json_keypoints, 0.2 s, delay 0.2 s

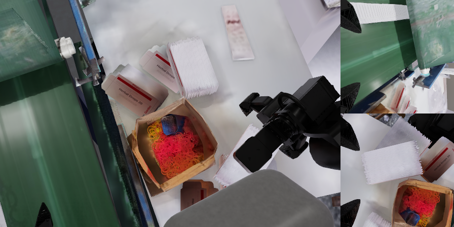R 293 -173 223, 8 4 -100, 85 52 9, 92. L 265 351 212, 79 -18 -58, -23 -97 -1, 92. Camera 135 65 1099, 26 -6 -96, -22 -98 0
{"right": {"points": [283.7, -177.6, 342.9, 245.6, -201.7, 218.3, 341.3, -143.6, 228.5]}, "left": {"points": [170.4, 372.9, 281.7, 252.3, 296.4, 211.0, 278.5, 405.7, 212.4]}}

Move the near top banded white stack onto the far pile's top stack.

{"right": {"points": [278.0, -161.2, 342.1, 241.4, -199.5, 220.6, 329.5, -129.8, 224.1]}}
